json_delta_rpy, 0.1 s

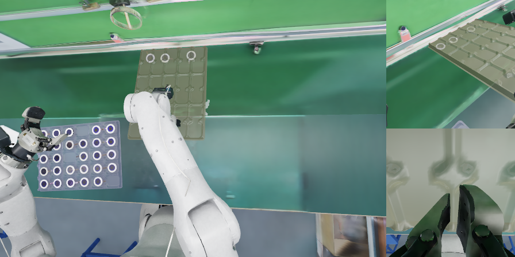R 506 -17 116, -11 0 -99, 0 -100 0, 5. L 519 311 301, 76 -64 -11, -64 -77 0, 126. Camera 453 -205 835, 6 15 -99, 0 -99 -15

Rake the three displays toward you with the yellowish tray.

{"right": {"position": {"x": 0.4, "y": -0.1, "z": -2.0}, "grip": 0.00}}
